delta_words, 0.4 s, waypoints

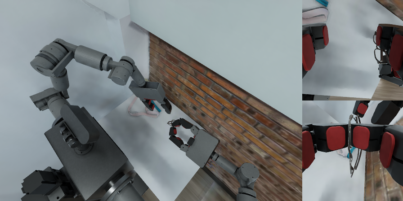R 132 879 354, -66 29 69, 45 -59 68, 1. L 65 851 460, 37 93 0, 85 -34 -40, 106. Camera 1106, 0 85 53, 100 0 0

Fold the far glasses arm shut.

R right 41 down 4 away 50 tipnear 21 cw 21 tipleft 32 close 1 L left 52 up 10 away 88 tipaway 12 ccw 10 tipleft 5
